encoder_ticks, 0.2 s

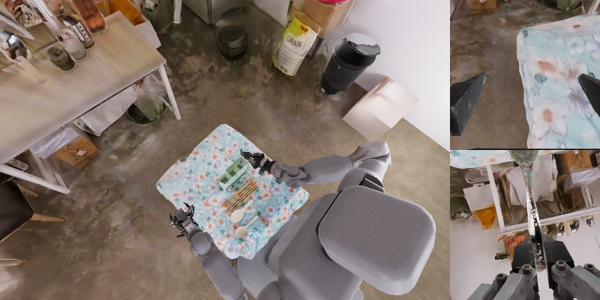R joints -71 33 -9 122 -127 -6 -43, 458 -205 266, 93 10 -35, -6 99 11, 12. L joints 68 -72 -21 -101 -14 34 -2, 535 228 151, 80 -9 -59, -14 -99 -4, 88. Camera 216 200 1392, 26 -29 -92, -74 -67 0
1241,2420,1945,3438,599,1978,1562,12,2826,1230,1805,895,1892,2437,2021,88

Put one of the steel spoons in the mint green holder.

1242,2454,1927,3377,573,1953,1591,0,2826,1230,1805,895,1892,2437,2021,88
